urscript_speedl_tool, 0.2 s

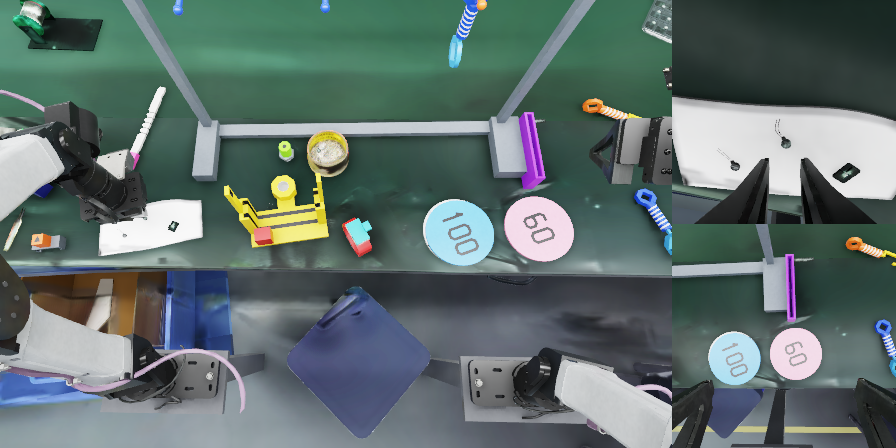R 358 420 219, -2 89 45, 100 3 -2, 90. L -388 676 236, -1 100 -1, 96 2 27, 19. Camera 715, -1 95 30, 100 2 0

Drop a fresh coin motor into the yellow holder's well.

speedl(in_tool([0.000, 0.000, 0.000, 0.00, 0.00, 0.00]), a=5) # right
rq_move(0) # right
speedl(in_tool([0.004, 0.001, 0.014, 0.00, 0.01, 0.00]), a=5) # left
rq_move(200) # left
